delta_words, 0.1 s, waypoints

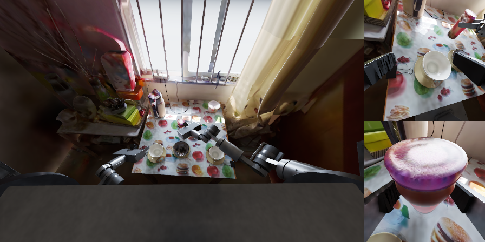R -4 850 580, -49 50 71, 82 0 57, 63. L -278 803 359, 32 65 69, 94 -29 -16, 95. Base. Camera 976, 0 81 59, 100 0 0

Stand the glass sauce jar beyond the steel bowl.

R down 28 away 1 tipaway 0 close 41 L right 0 tipaway 0 open 1 B500500500
